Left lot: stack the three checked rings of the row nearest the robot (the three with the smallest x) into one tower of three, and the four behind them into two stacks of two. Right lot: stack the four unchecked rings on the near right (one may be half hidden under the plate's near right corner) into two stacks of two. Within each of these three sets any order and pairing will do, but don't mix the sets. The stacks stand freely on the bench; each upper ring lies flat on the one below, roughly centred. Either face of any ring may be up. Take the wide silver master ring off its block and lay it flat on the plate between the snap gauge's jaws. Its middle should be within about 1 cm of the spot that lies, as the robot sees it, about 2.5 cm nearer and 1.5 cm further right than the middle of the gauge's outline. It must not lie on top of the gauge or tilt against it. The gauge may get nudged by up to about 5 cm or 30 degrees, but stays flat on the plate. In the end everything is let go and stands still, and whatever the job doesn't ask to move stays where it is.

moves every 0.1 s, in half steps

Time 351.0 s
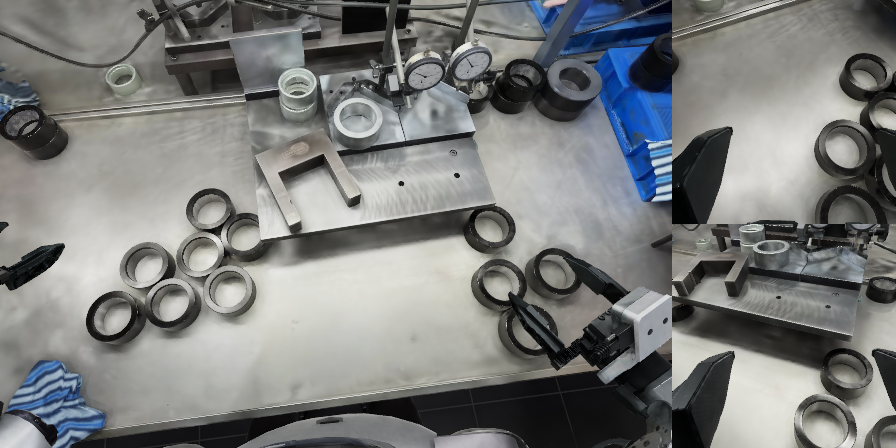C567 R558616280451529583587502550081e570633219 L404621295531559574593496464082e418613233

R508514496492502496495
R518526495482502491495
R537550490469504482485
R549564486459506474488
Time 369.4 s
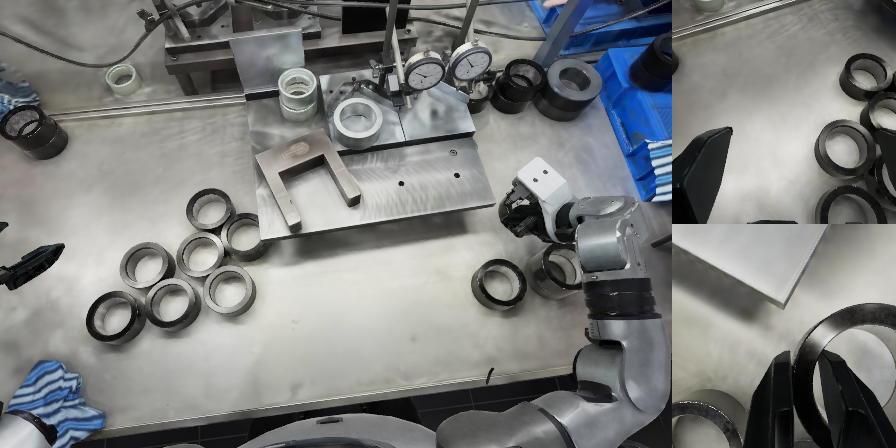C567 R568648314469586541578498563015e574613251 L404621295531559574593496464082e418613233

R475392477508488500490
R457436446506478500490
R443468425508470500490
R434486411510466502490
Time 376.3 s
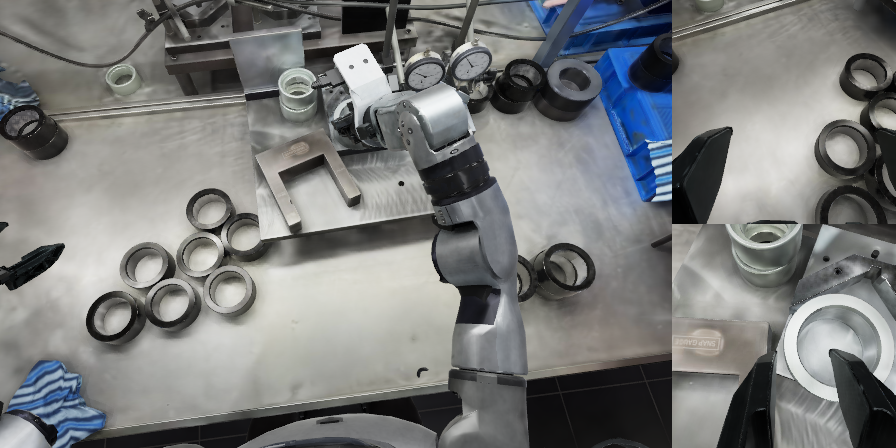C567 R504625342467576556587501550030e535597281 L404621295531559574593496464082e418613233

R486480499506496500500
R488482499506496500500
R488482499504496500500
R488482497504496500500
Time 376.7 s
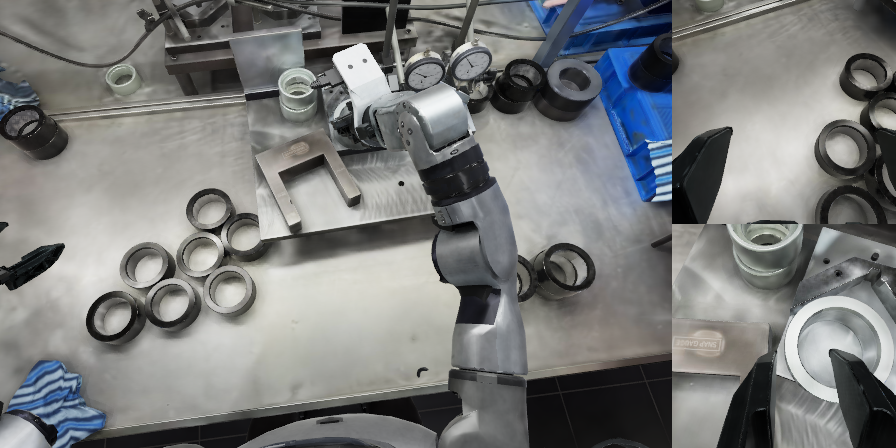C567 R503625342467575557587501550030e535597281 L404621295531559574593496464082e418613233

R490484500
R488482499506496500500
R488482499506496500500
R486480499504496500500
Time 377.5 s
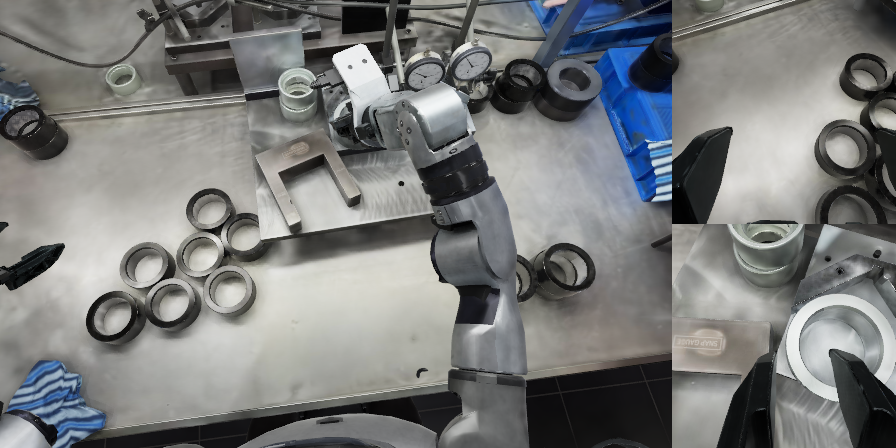C567 R503625342467576556587501550030e535596281 L404621295531559574593496464082e418613233

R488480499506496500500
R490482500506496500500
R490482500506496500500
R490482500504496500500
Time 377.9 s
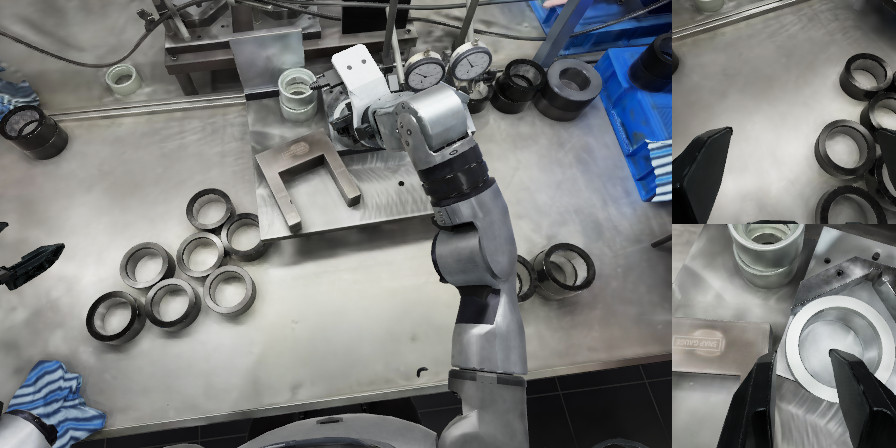C567 R503625342467575557587500550030e535597281 L404621295531559574593496464082e418613233

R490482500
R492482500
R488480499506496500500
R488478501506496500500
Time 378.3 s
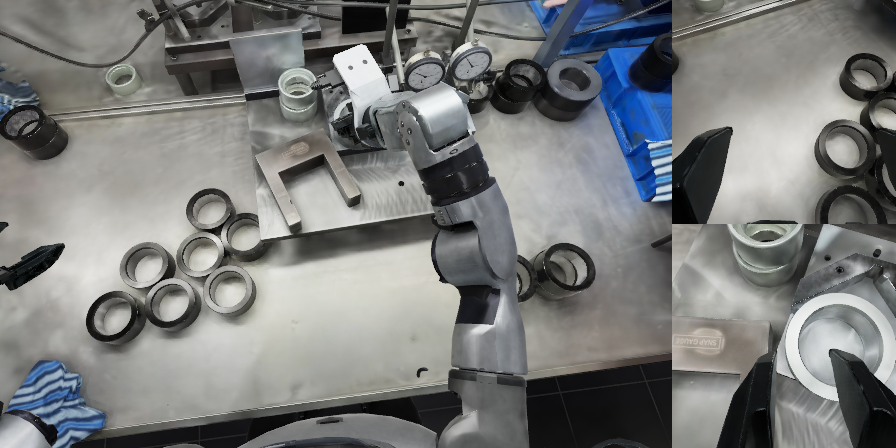C567 R503625342467576556587501550030e535597281 L404621295531559574593496464082e418613233

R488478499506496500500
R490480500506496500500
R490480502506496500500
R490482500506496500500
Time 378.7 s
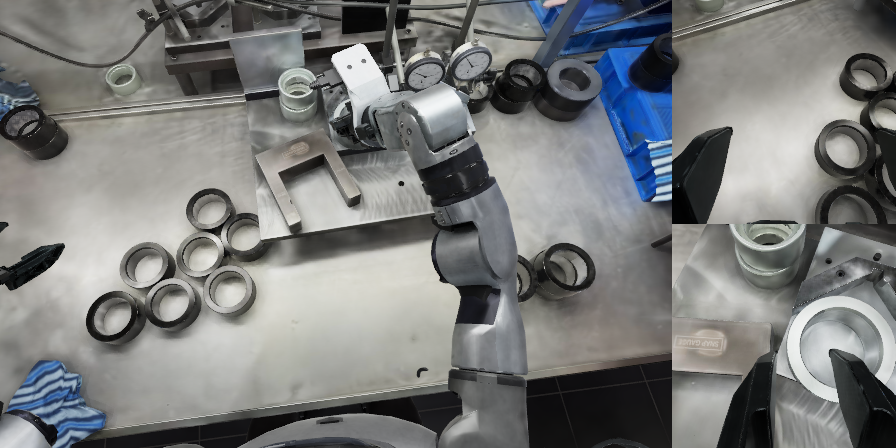C567 R503625342466575556586501550030e535597281 L404621295531559574593496464082e418613233

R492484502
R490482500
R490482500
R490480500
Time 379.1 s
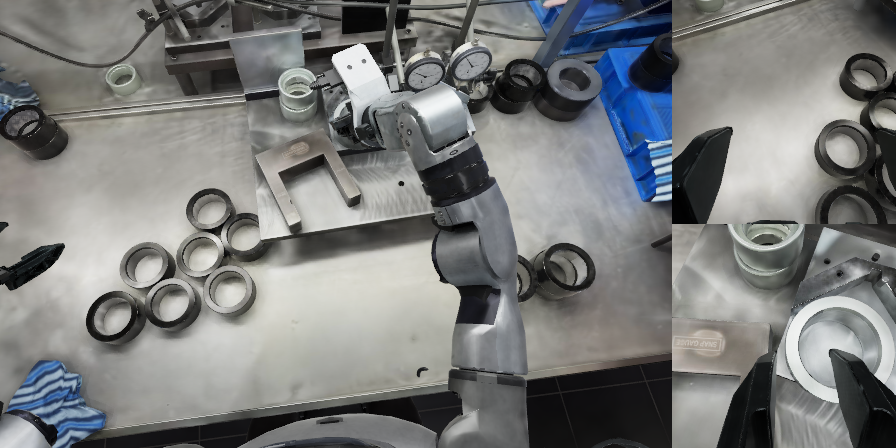C567 R503625342467575557587500550030e535597281 L404621295531559574593496464082e418613233

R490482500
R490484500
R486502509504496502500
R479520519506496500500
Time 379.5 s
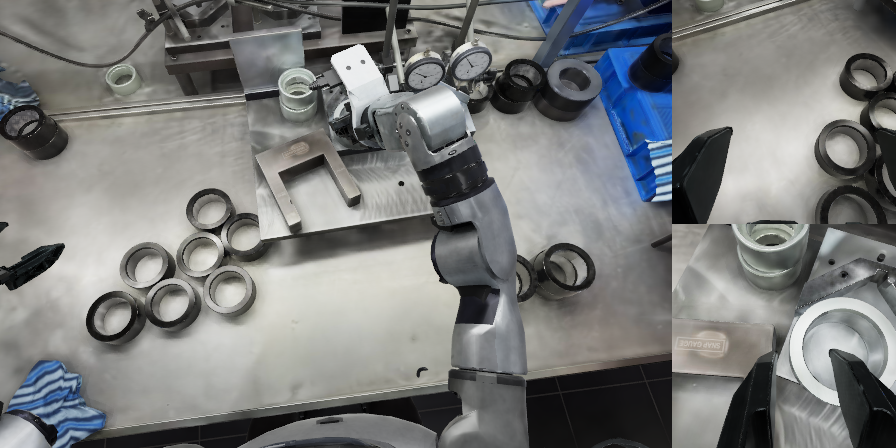C567 R502626343465575556586502551030e534597281 L404621295531559574593496464082e418613233

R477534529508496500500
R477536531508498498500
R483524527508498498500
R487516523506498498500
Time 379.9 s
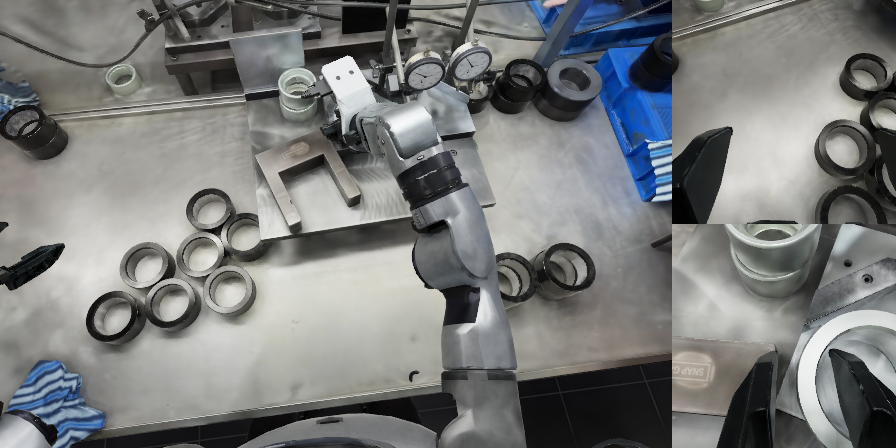C567 R499634347464573558586502551030e530600282 L404621295531559574593496464082e418613233

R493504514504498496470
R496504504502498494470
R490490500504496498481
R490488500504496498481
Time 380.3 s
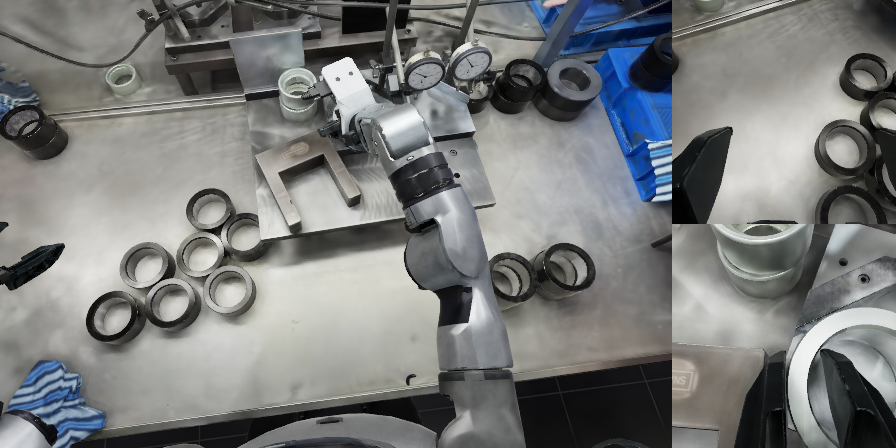C567 R499636348466574558586500551020e528599281 L404621295531559574593496464082e418613233

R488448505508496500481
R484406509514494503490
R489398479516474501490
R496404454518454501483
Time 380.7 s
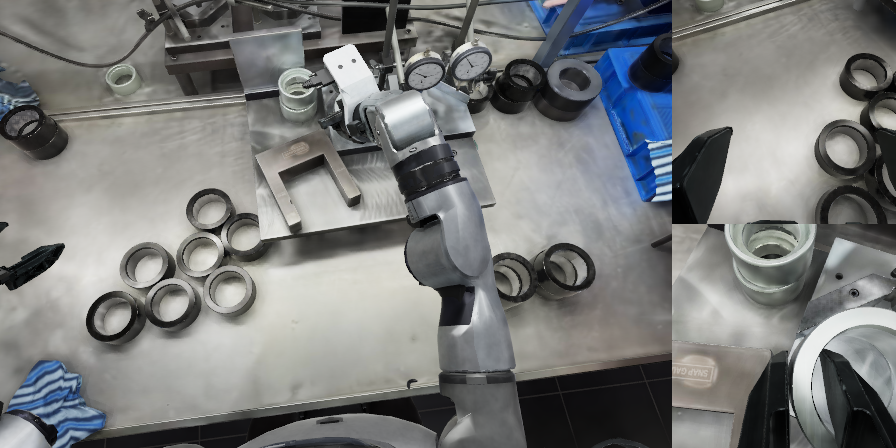C567 R502628347463573557584500555018e530596281 L404621295531559574593496464082e418613233

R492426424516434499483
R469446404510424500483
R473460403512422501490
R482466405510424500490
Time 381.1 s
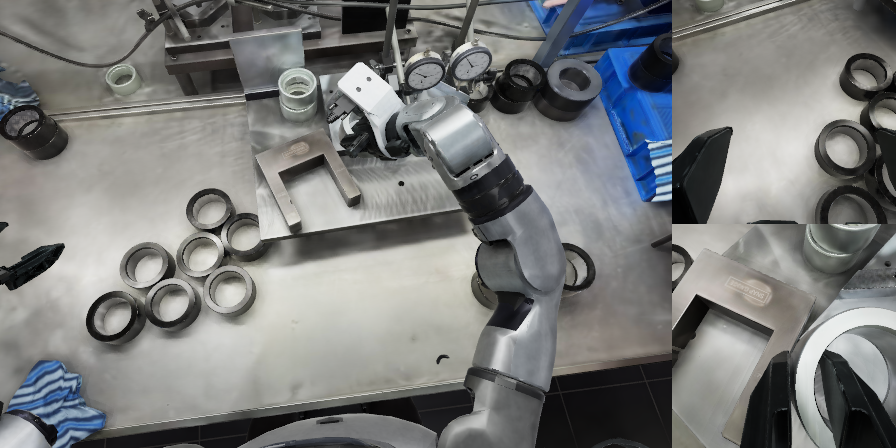C567 R503625332444573539557500582016e547597278 L404621295531559574593496464082e418613233

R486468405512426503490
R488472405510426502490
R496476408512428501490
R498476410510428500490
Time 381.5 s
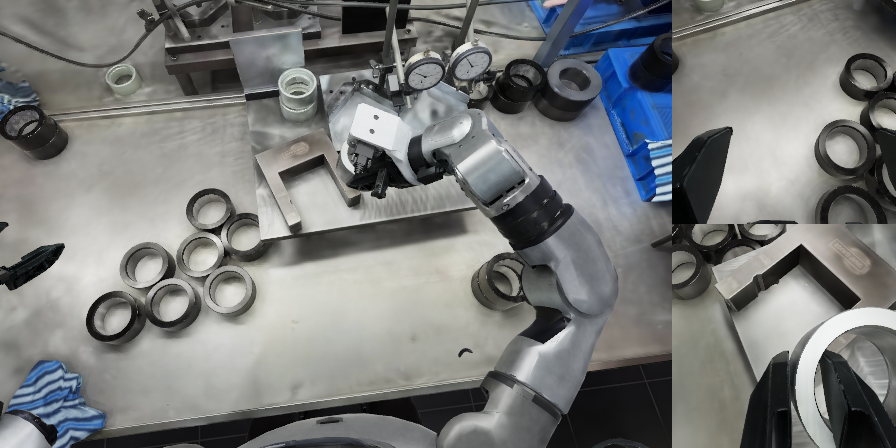C567 R504625315433574513520501598016e557598273 L404621295531559574593496464082e418613233

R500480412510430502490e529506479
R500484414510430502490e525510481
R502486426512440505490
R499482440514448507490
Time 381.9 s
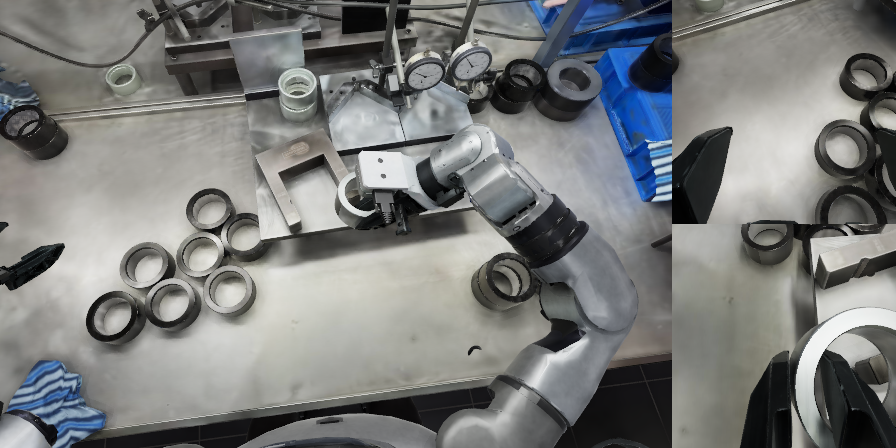C567 R506627300434574487484503599016e562600270 L404621295531559574593496464082e418613233

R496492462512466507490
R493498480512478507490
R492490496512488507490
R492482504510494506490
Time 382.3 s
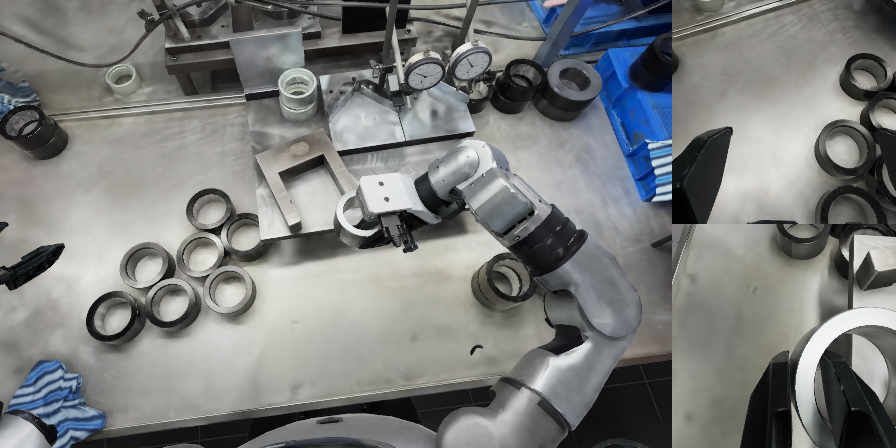C567 R507630296435573480473502596016e563602269 L404621295531559574593496464082e418613233

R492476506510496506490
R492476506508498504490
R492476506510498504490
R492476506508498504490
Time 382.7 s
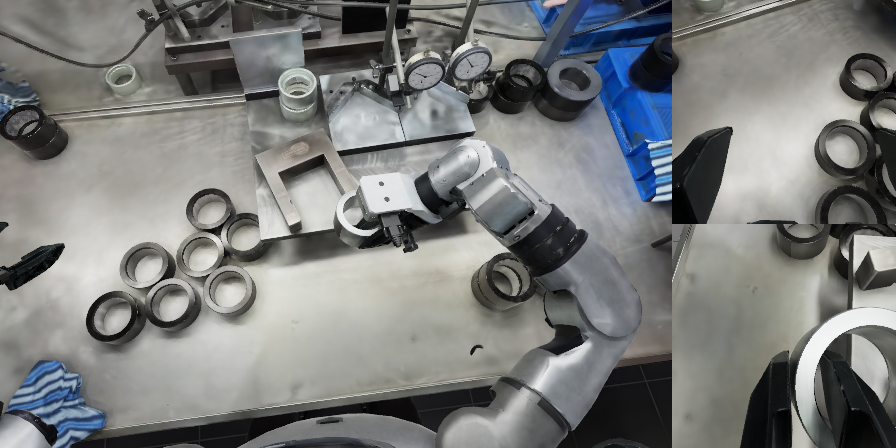C567 R507630296435573480473502596016e563602269 L404621295531559574593496464082e418613233

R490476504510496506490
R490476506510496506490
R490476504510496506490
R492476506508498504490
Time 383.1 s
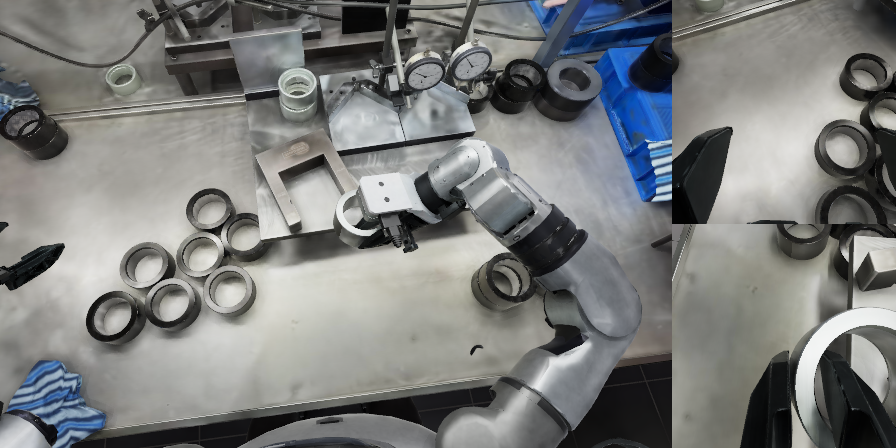C567 R507630296435573480472501596016e563602269 L404621295531559574593496464082e418613233

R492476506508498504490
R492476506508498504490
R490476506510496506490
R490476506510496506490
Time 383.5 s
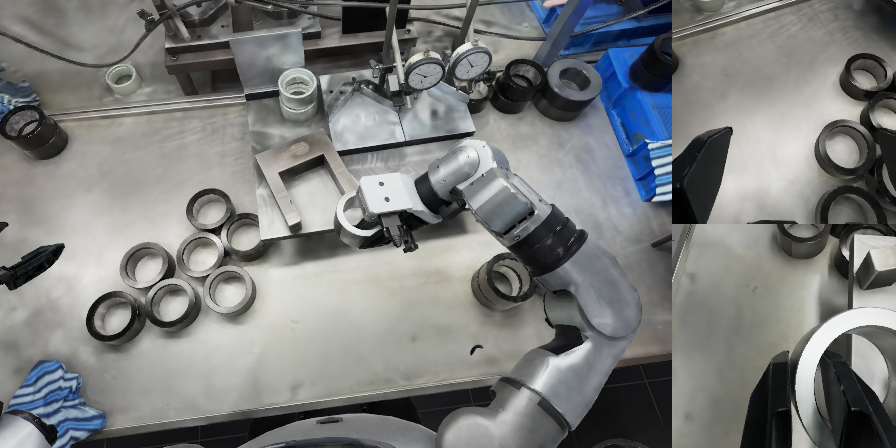C567 R507630296435574480472501596016e563602269 L404621295531559574593496464082e418613233

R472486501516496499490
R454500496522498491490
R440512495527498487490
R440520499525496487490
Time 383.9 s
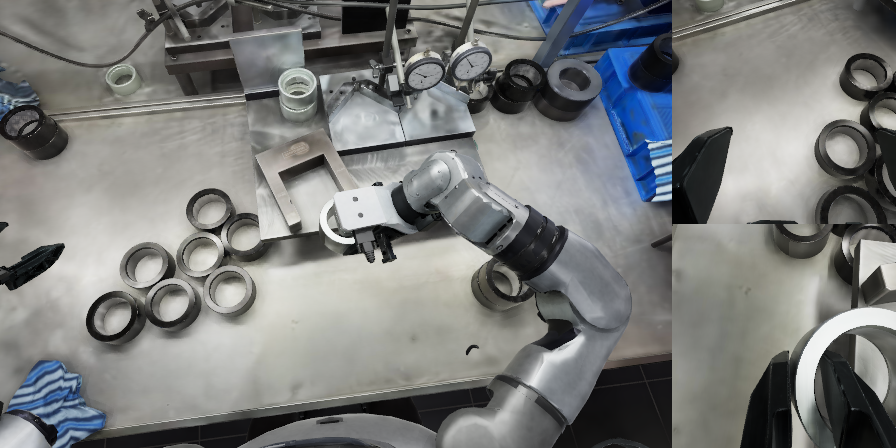C567 R500634295440579485471496596016e561602271 L404621295531559574593496464082e418613233

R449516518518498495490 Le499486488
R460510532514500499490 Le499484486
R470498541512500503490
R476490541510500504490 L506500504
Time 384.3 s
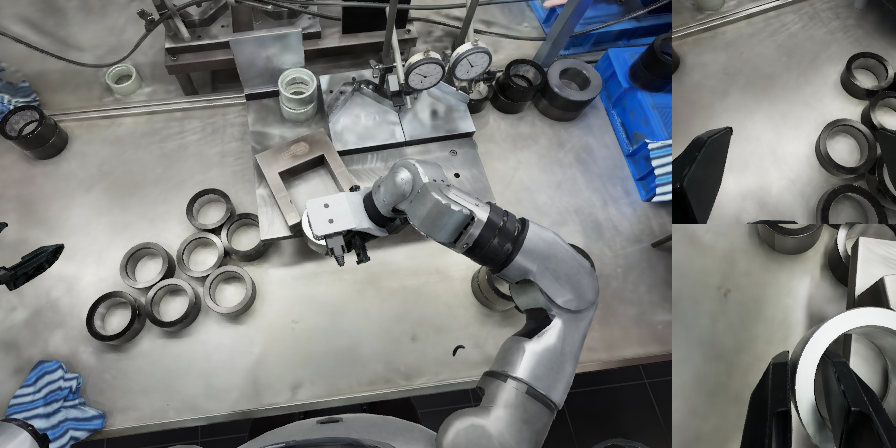C567 R495639298443581487471495596016e555604275 L404621295531560574593496464082e418611231

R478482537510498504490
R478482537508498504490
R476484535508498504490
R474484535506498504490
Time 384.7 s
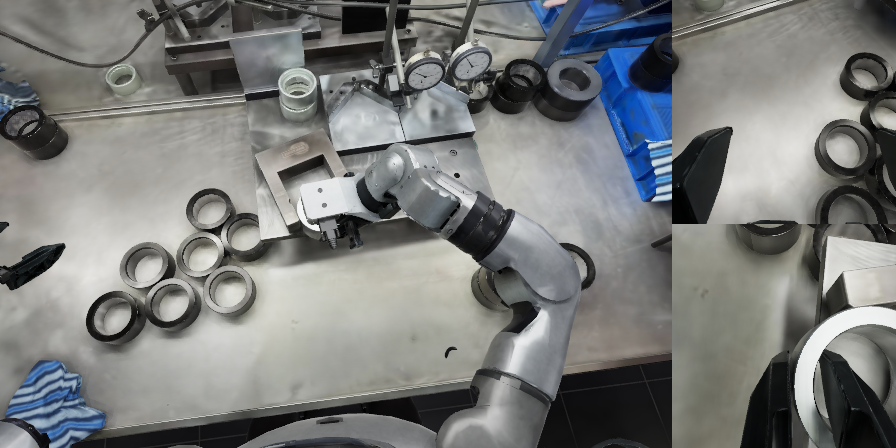C567 R493640303443581488472494596016e551604277 L404621295531560574593496464082e418611231

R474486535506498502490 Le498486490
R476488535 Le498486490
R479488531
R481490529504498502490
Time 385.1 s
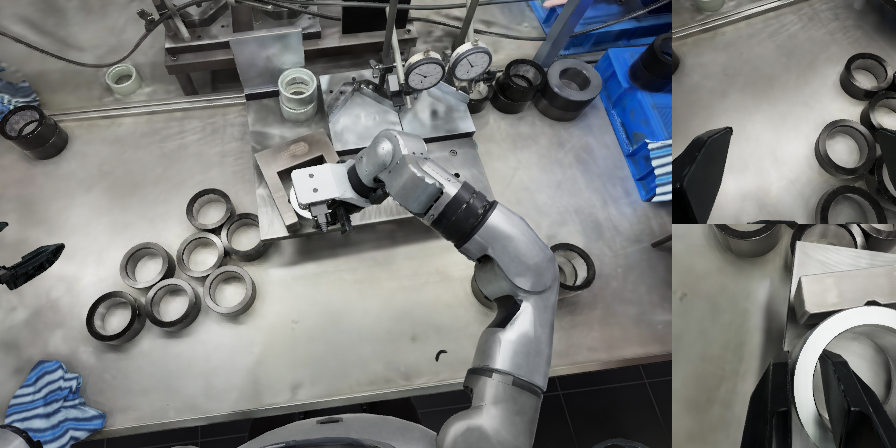C567 R490640308443581488472494596016e547604279 L404621295531560574593496464082e417609230

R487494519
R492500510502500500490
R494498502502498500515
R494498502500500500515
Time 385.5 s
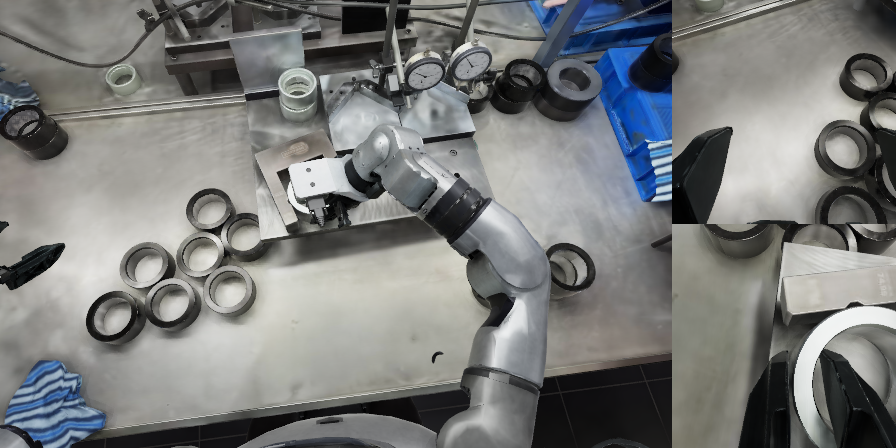C567 R489640309443581488471494596023e545605280 L404621295531559574593496464082e417609230

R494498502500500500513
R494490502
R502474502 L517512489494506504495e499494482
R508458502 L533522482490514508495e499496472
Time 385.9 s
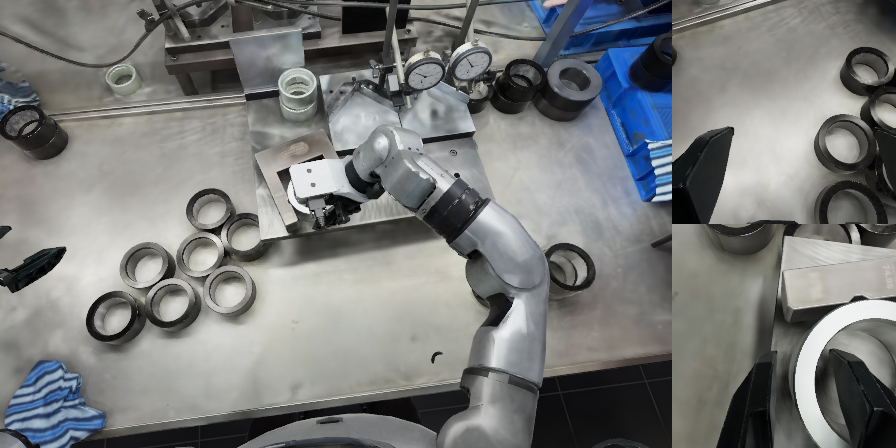C567 R490641310444582488472495596030e545604279 L405624293531563571593496463079e417609228

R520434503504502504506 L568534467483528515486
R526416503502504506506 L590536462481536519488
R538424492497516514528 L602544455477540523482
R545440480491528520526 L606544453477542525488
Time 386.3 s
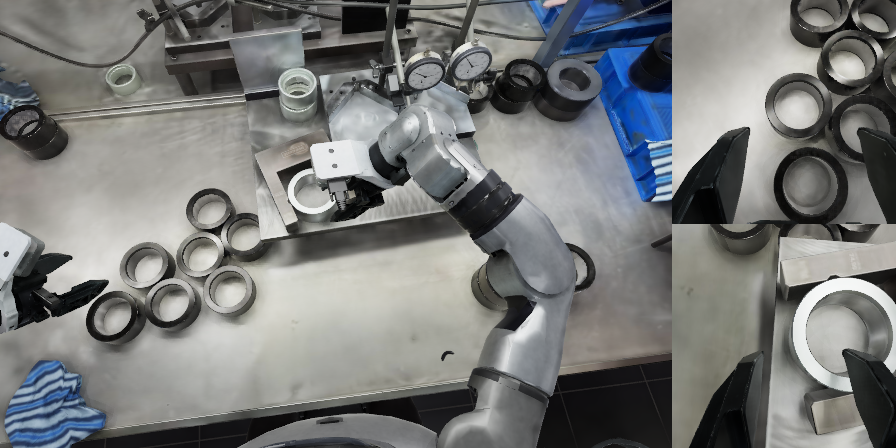C567 R498631310441580492480496598053e550600277 L420633285537576553584497445058e417610222

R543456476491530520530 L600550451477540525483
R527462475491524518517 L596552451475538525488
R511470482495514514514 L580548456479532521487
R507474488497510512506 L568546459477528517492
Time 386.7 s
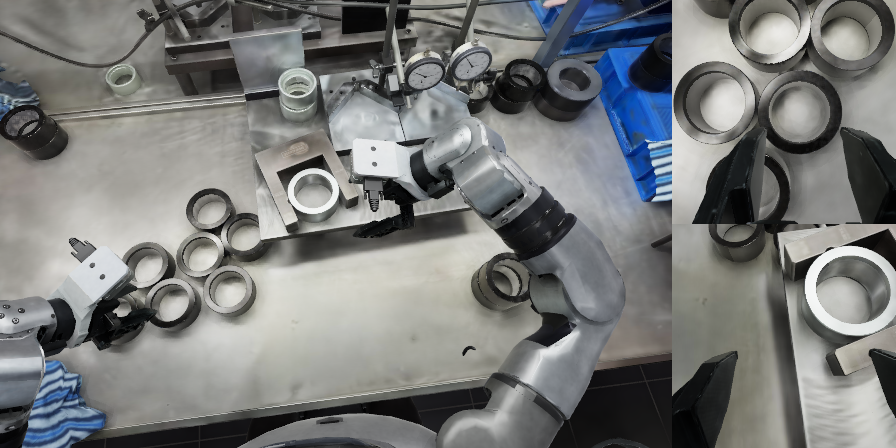C567 R505628307435576497496500600079e559599272 L435642277535588533569499428039e417610221

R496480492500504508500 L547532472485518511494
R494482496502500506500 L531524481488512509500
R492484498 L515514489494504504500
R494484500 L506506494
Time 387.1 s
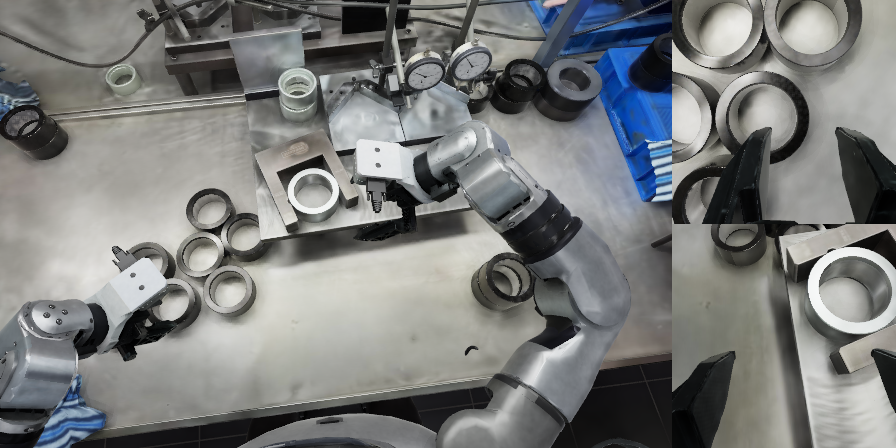C567 R505627307434575498497501600081e560599271 L441645274533591525563498423036e417609223

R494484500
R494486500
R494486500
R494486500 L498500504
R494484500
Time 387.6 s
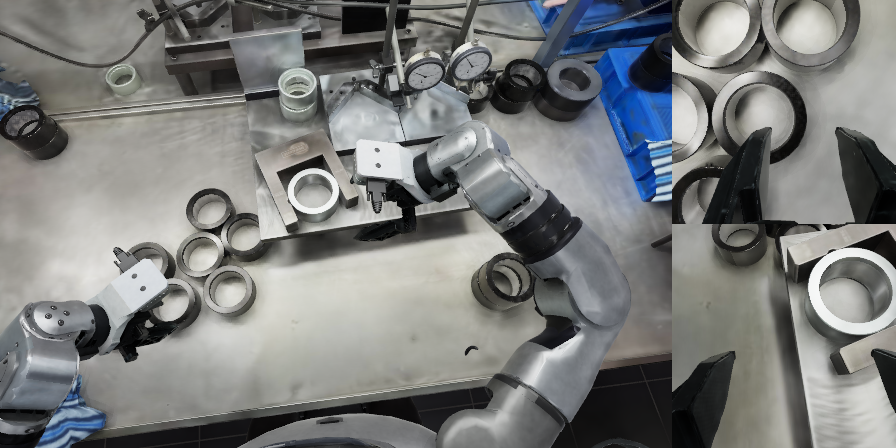C567 R505627307434575498497501600081e560599271 L441645274533591525564498423036e417609223

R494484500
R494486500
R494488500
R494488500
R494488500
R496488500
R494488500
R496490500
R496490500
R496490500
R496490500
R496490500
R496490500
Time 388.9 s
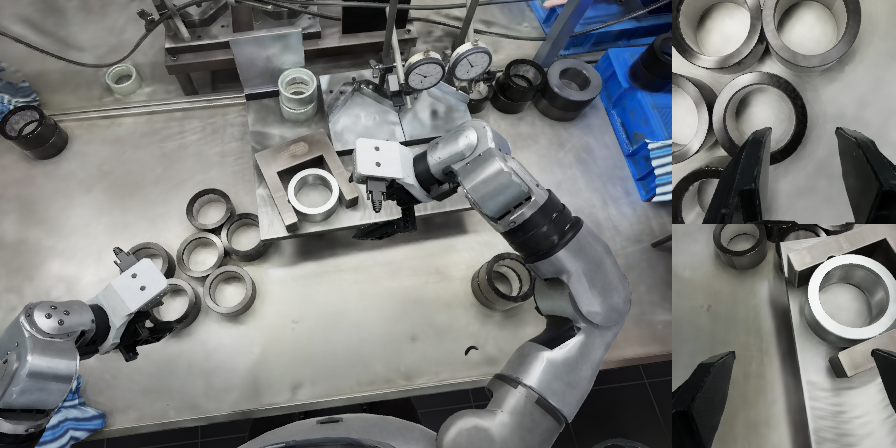C567 R505626307433574498497500600081e560599271 L441645274533591525564498423036e417609223

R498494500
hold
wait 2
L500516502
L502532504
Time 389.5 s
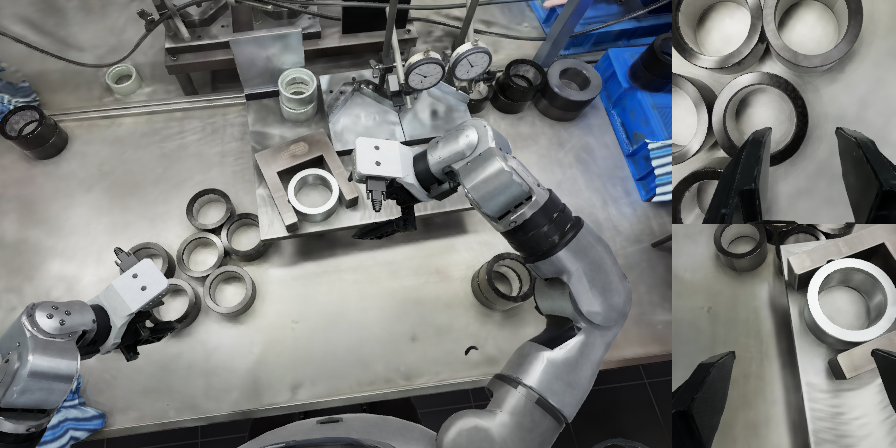C567 R505626307432574498496500600081e560599271 L441647274533591525564498423036e417610223

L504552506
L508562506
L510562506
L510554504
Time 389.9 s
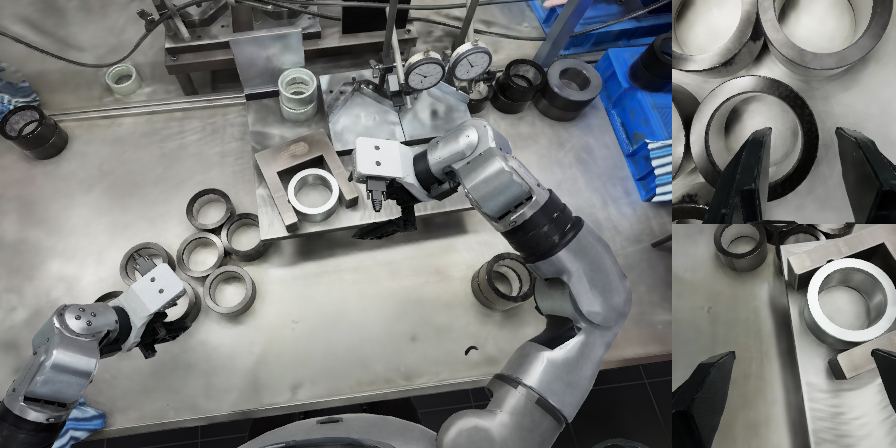C567 R505626307432574498496500600081e560599271 L442656276534591526564498423036e417615223

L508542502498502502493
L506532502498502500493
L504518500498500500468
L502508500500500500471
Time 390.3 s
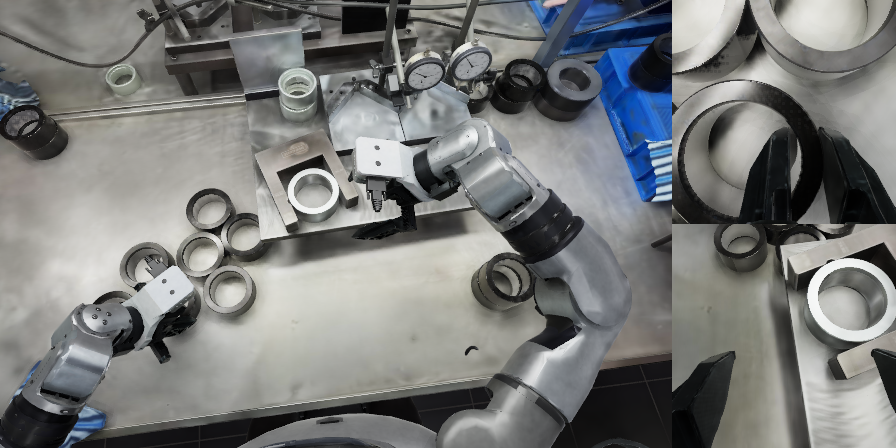C567 R505626307432574498496500600081e560599271 L443661276534591525564497423015e418617224

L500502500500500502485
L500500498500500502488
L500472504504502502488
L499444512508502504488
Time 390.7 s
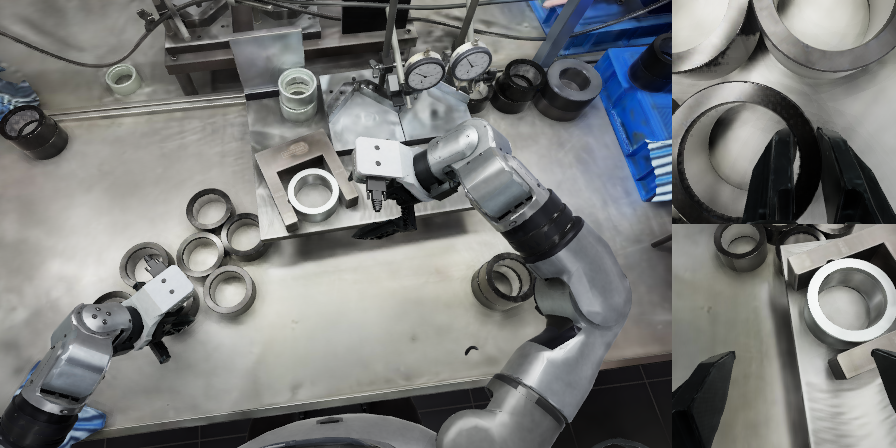C567 R505626307432574498496500600081e560599271 L443660276533591524564497424013e418616225

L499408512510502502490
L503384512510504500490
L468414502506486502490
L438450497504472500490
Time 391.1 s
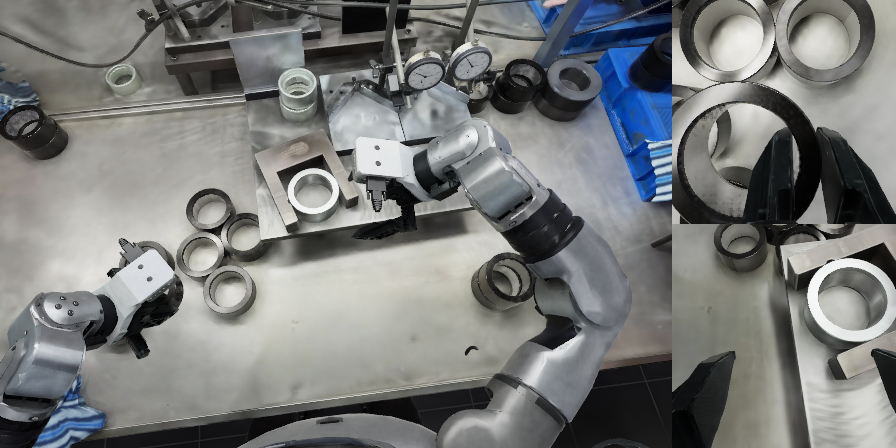C567 R505626307432574498496500600081e560599271 L440646276531591526567499425013e417609225

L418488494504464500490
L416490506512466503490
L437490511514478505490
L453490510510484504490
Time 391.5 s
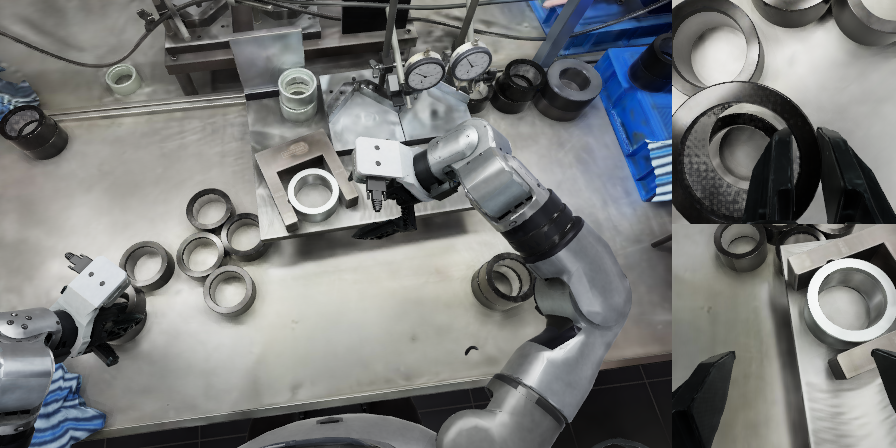C567 R505626307432574498496500600081e560599271 L428647275527591532580498440013e417612219

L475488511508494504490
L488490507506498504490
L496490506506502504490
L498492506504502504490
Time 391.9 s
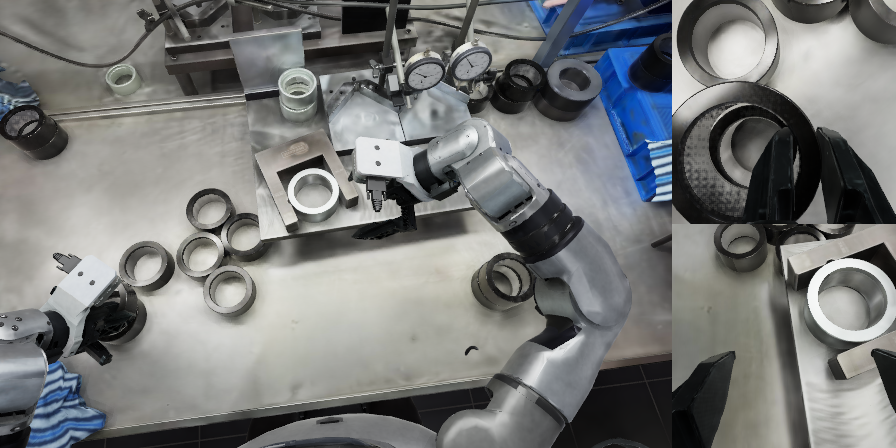C567 R505626307432574498496500600081e560599271 L426647275525591534582499442013e418612219

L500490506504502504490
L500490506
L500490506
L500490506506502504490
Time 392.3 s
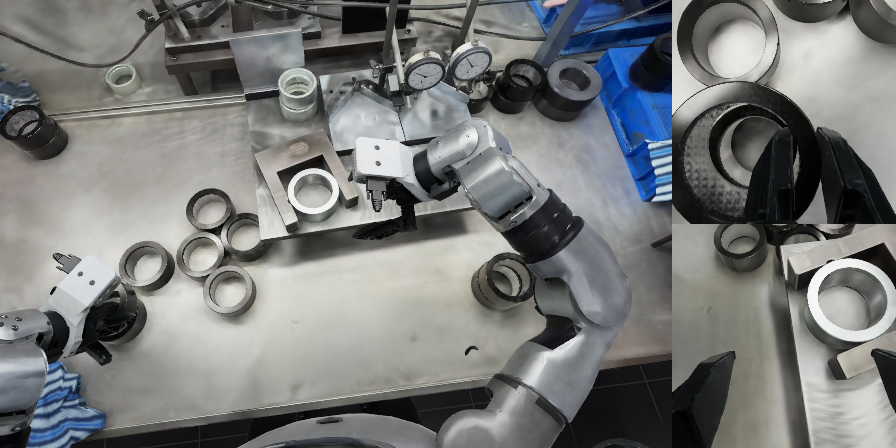C567 R505626307432574498496500600081e560599271 L426647275525591534582499443013e418612219

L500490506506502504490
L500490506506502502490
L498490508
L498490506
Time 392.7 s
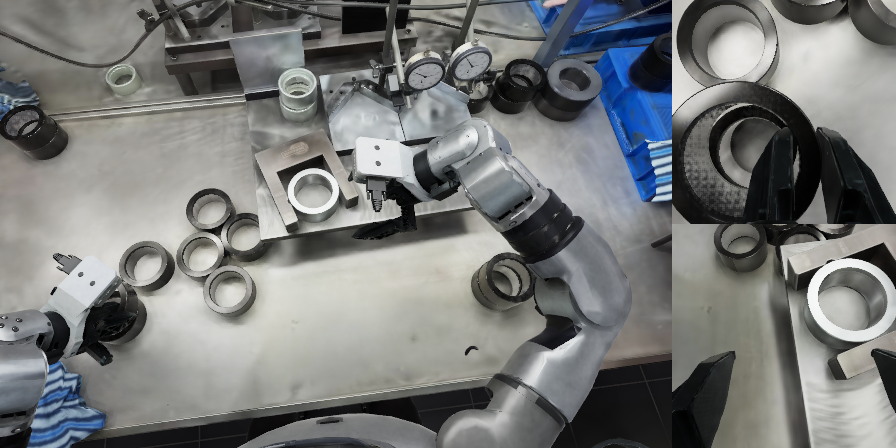C567 R505626307432574498496500600081e560599271 L426647275525591534582499443013e418613219

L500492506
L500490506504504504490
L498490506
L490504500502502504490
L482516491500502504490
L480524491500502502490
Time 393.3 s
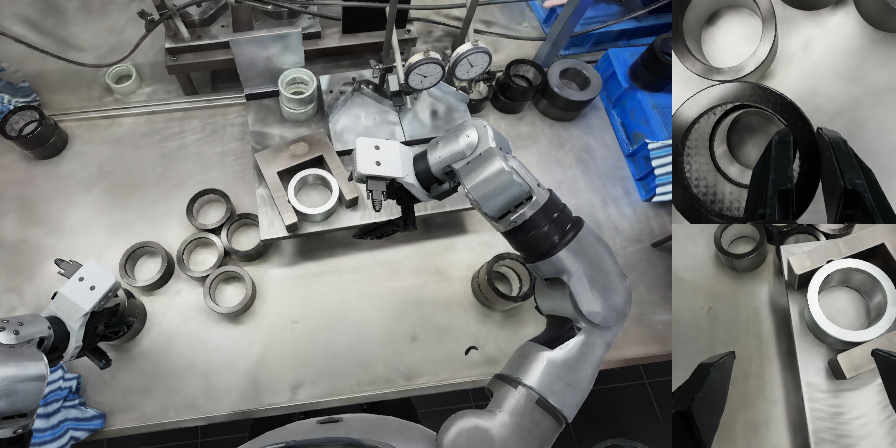C567 R505626307432574498496500600081e560599271 L425650273526591532582497443013e418613218

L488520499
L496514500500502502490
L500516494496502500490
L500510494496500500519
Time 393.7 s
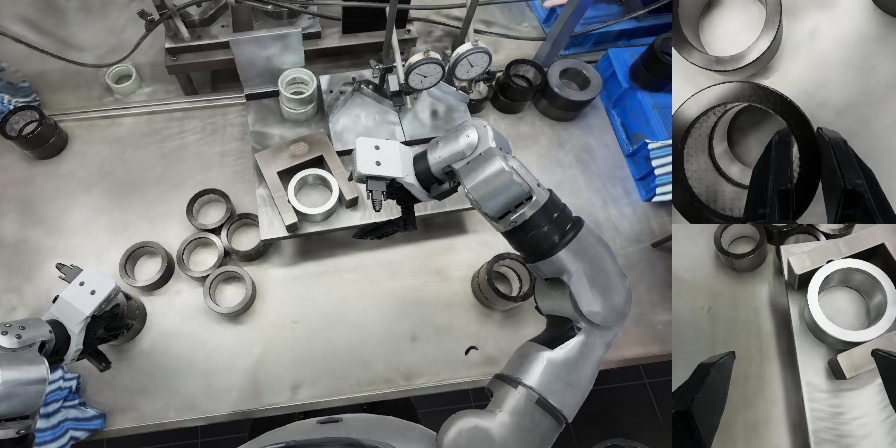C567 R505626307432574498496500600081e560599271 L424653273525591532581498442015e418615217

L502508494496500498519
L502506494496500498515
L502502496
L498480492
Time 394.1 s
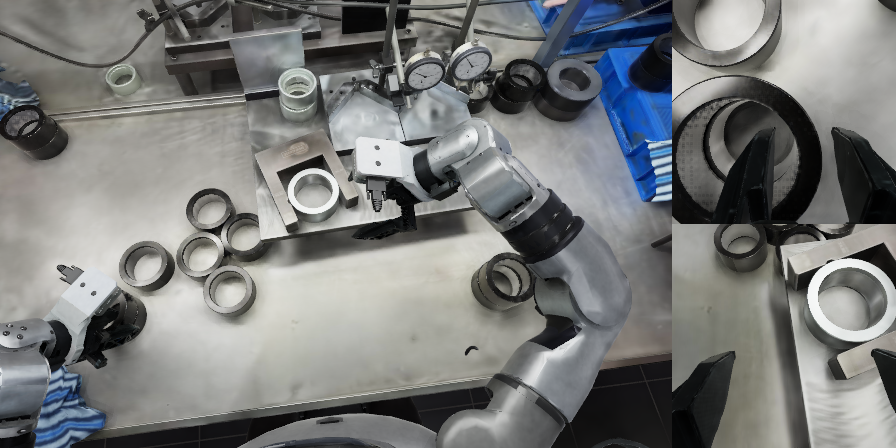C567 R505626307432574498496500600081e560599271 L424653272526591531582496442031e418615217

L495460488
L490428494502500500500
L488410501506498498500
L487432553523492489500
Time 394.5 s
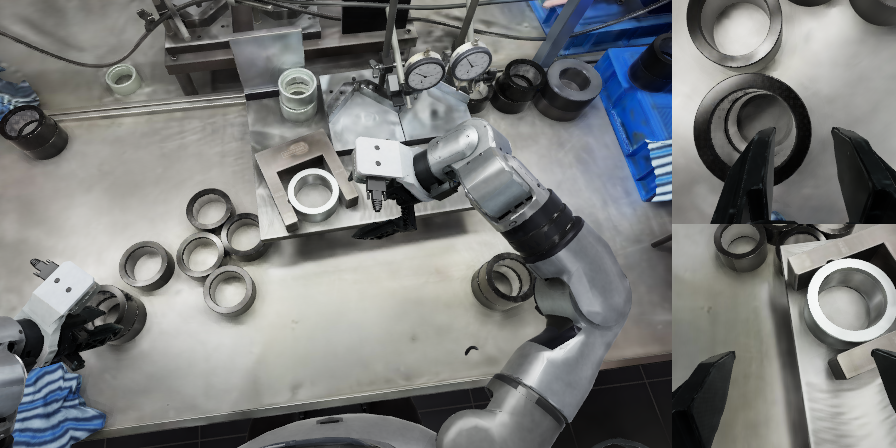C567 R505626307432574498496500600081e560599271 L422642273527590534582497442031e418611218

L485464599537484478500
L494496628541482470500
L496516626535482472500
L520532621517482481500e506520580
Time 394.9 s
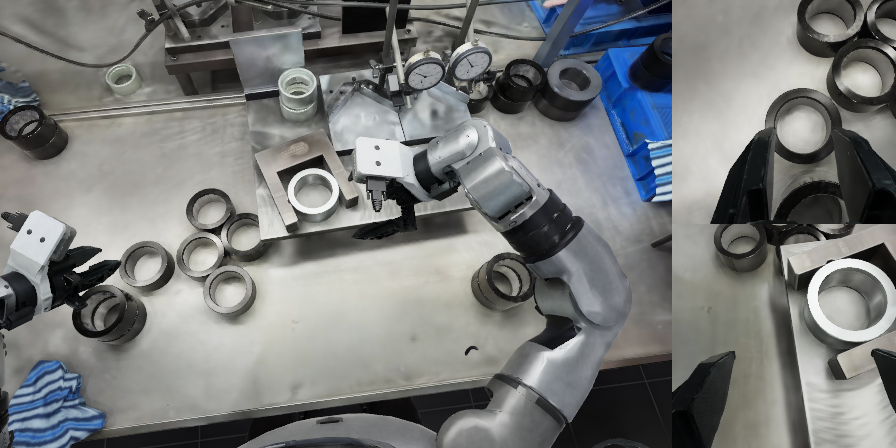C567 R505626307432574498496500600081e560599271 L421637296534573560587500451031e418612228

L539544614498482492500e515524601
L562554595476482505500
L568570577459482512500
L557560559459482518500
